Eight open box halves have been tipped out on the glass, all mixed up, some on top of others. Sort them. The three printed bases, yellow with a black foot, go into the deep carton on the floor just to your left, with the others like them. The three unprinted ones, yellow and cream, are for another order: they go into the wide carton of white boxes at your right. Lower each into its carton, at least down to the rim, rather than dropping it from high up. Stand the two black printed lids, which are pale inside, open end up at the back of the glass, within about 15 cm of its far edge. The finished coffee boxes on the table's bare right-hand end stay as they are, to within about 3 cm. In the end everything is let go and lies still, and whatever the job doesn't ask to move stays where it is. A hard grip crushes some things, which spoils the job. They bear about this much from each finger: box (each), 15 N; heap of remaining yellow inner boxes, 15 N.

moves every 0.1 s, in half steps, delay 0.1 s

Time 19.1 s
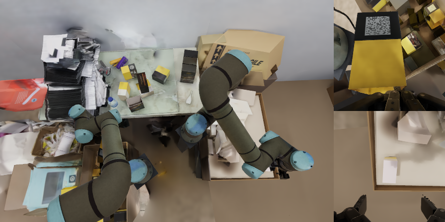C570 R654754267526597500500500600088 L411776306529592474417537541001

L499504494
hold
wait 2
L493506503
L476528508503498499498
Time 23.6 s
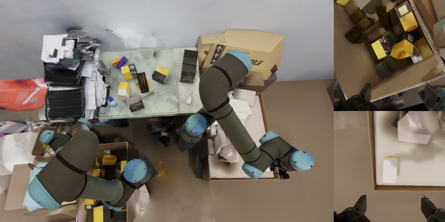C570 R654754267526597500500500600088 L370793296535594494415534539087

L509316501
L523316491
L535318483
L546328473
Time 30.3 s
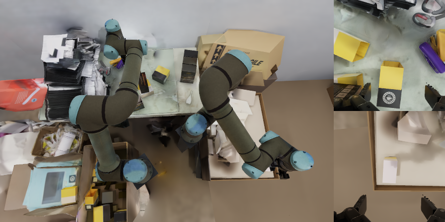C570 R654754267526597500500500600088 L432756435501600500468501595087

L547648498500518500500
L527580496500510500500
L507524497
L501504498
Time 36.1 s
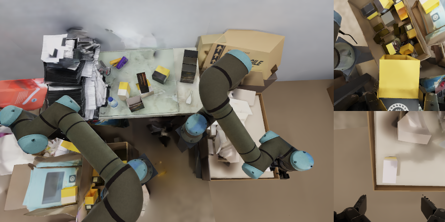C570 R654754267526597500500500600088 L380724297522597492409524535059

L426654478498482496500
L427676462498480496500
L436692441499478494500
L451702422499476494500
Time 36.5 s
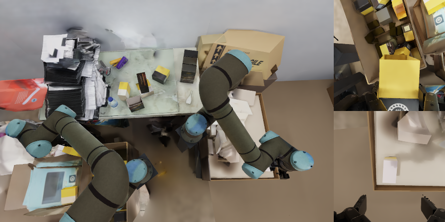C570 R654754267526597500500500600088 L367752292525597494407526524059

L470706408500476493500
L493702397499476494500
L517692391500476493500
L538676391499476494500
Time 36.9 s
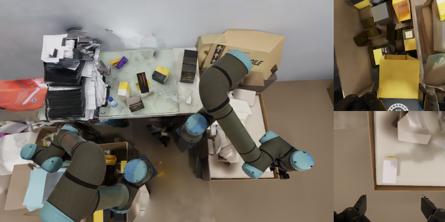C570 R654754267526597500500500600088 L362789276530595498405530510059

L552658395500478493500
L563634405499480494500
L566610419501482496500
L562584435501486496500
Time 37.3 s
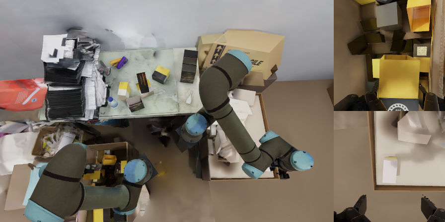C570 R654754267526597500500500600088 L371817257533594502406533496059

L550562454501490496500
L532536473499494497500
L515516488
L504504498
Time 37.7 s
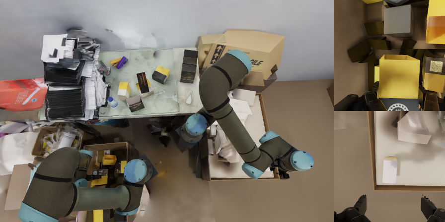C570 R654754267526597500500500600088 L379827249535594504407535490059

hold
hold
hold
L500502500500500500528
L500500500500500500528
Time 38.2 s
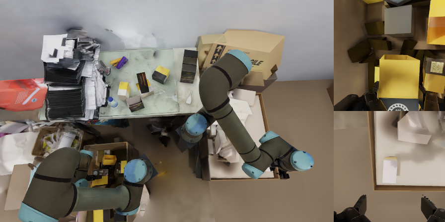C570 R654754267526597500500500600088 L379828249535594504407535490059

L500500500500500500527
L500500500500500500516
hold
hold
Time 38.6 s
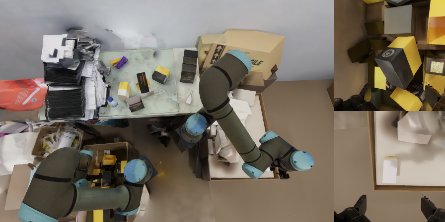C570 R654754267526597500500500600088 L379828249535594504407535490087

hold
hold
hold
L492488497
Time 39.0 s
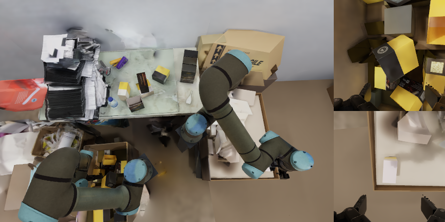C570 R654754267526597500500500600088 L379828249535594504407535490087

L473460494502496501500
L449422490501494503500
L439394486501492503500
L448390485499492502500
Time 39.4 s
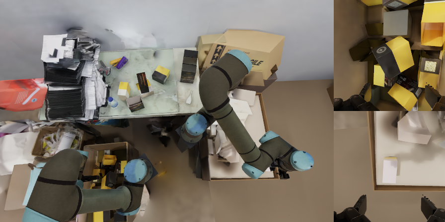C570 R654754267526597500500500600088 L374819248534594505407534488087

L466416487499494502500
L484458495
L497488498
hold
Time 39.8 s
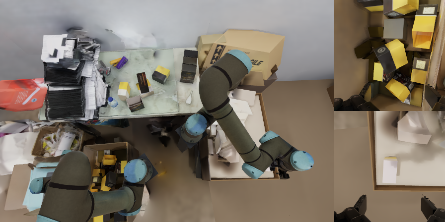C570 R654754267526597500500500600088 L368806246533594506407534485087

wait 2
L487492494502498501500
L456470480502492504500
L414436460503484507500
L380402435501478510500
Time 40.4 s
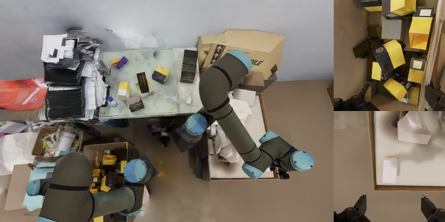C570 R654754267526597500500500600088 L364803244532595507407532482087

L367372410500474512500
L373350390500472512500
L394340380500472512500
L420346385500474512500
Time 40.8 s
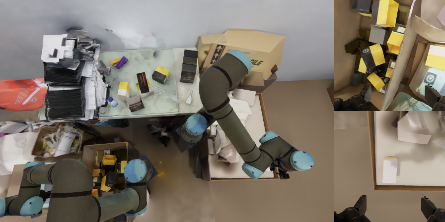C570 R654754267526597500500500600088 L341780227524596512409526467087

L447370403499480509500
L471414435500486507500
L488460471501494503500
L497490493
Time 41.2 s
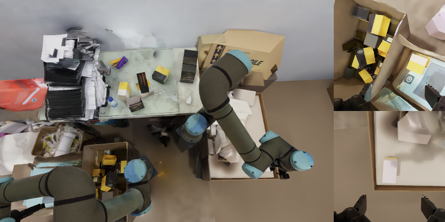C570 R654754267526597500500500600088 L332758211517598514413521456087

hold
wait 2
R503500507
R513498520502498501500
R526496544505494503500
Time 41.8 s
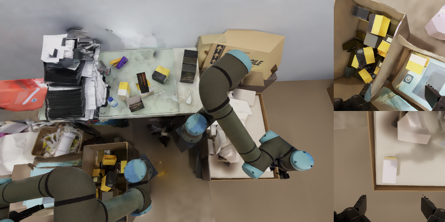C570 R654754268526597500500500600088 L332758211517598514413521456087

R540494570507490504500
R550494598510486507500
R557492624512484508500
R561490648513482509500
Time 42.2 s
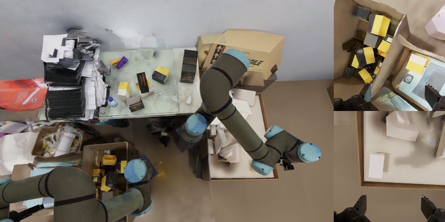C570 R662753281522597506493495600088 L332758211517598514413521456087

R557488672514480512500
R548488697513478513500
R534486717512476518500
R517484736511474519500
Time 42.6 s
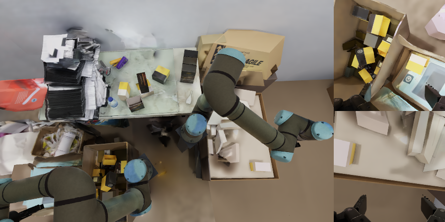C570 R672751314513598517481486597088 L332758211517598514413521456087

R497482752509472523500
R470482763506470523500
R444482770502470526500
R415480767500470526500
